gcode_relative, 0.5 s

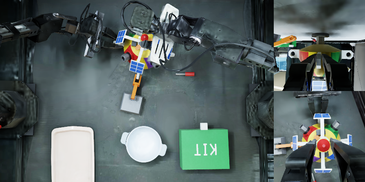R 205 -8 200, 19 56 -81, 96 -29 2, 24. L 225 72 63, -24 -92 -32, 97 -25 -1, 8. Camera -2 2 907, 8 1 -100, 0 -100 -1

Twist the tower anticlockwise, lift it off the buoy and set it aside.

T1 G91 G1 X-0.6 Y-0.5 Z-0.7 A0.1 B0.0 C18.9 S0.0
T2 G91 G1 X0.0 Y0.0 Z0.0 A0.0 B0.0 C0.0 S0.0
